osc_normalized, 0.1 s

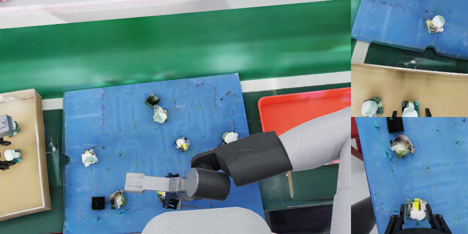R 215 62 60, 7 34 -94, 98 -21 0, 36. L 367 481 54, 7 -34 -94, -98 -20 0, 52. Camera 93 47 1085, 31 -3 -95, -10 -99 0

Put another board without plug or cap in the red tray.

[-0.003, -0.014, 0.029, 0.000, 0.000, 0.000, 1.00, 0.000, -0.005, 0.022, 0.000, 0.000, 0.000, -1.00]
